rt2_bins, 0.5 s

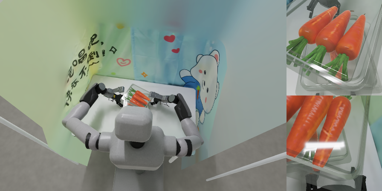R 487 -71 44, 35 63 -70, 94 -19 30, 70. L 444 169 30, 1 -63 -77, -100 -2 0, 70. Camera -194 -33 1319, 48 3 -87, 7 -100 1

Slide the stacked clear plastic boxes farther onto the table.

0 132 131 143 128 128 128 0 131 126 142 128 128 128 0
